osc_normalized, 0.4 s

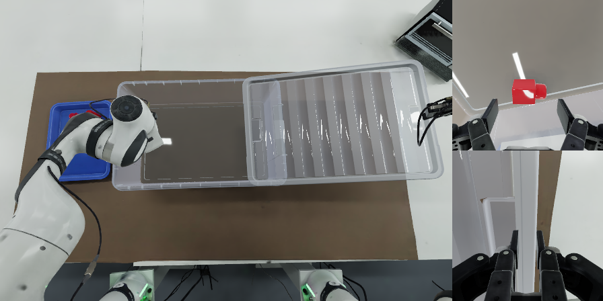R 640 -630 260, 0 -12 -99, 4 -99 12, 21. L 628 299 66, 4 18 -98, -97 24 0, 81. Camera 427 10 879, 17 -1 -99, -1 -100 1

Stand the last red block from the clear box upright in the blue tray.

[0.000, 0.000, 0.000, 0.000, 0.000, 0.000, 1.00, 0.001, 0.003, -0.001, 0.000, 0.000, 0.000, -0.83]
